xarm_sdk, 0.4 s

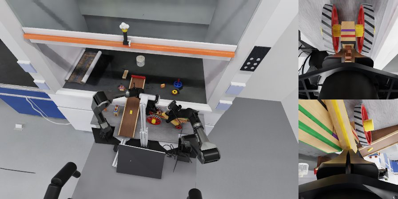R 140 -128 108, 31 62 -72, -88 48 3, 0. L 175 -41 64, -7 -57 -82, 100 -6 -4, 13. Camera -461 -101 1108, 57 10 -82, 17 -98 1
right.set_servo_cartesian([140.5, -128.4, 108.1, 177.6, 44.0, -120.1])
right.set_gripper_position(0)
left.set_servo_cartesian([174.6, -41.1, 64.1, -177.1, 35.1, 88.1])
left.set_gripper_position(124)

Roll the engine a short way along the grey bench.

right.set_servo_cartesian([134.0, -131.3, 101.6, 175.6, 42.7, -120.7])
left.set_servo_cartesian([173.4, -53.1, 67.9, -176.5, 35.7, 88.9])
left.set_gripper_position(0)
